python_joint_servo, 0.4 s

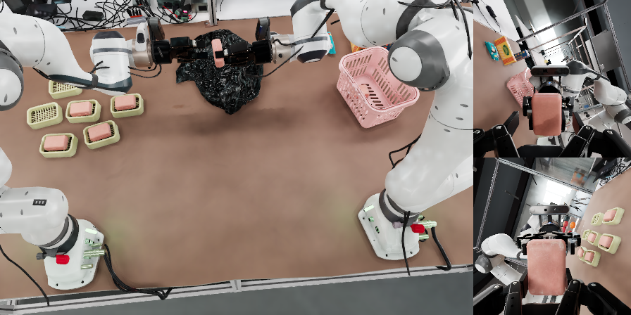R joints 14 21 15 -118 106 110 -74, 480 -6 304, -7 100 -1, 37 2 -93, 55. L joints -3 21 -26 -118 -103 115 73, 509 35 316, 0 -100 -2, -38 -2 92, 83. Camera -288 -18 1116, 45 -2 -90, -8 -100 -2
right.servo_j([0.244, 0.373, 0.255, -2.059, 1.850, 1.917, -1.291])
right.gripper.move(0.055)
left.servo_j([-0.059, 0.375, -0.449, -2.055, -1.799, 2.003, 1.271])
left.gripper.move(0.083)

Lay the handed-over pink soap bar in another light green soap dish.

right.servo_j([0.257, 0.428, 0.263, -2.011, 1.895, 1.943, -1.294])
right.gripper.move(0.014)
left.servo_j([-0.085, 0.445, -0.459, -1.996, -1.856, 2.046, 1.265])
left.gripper.move(0.082)
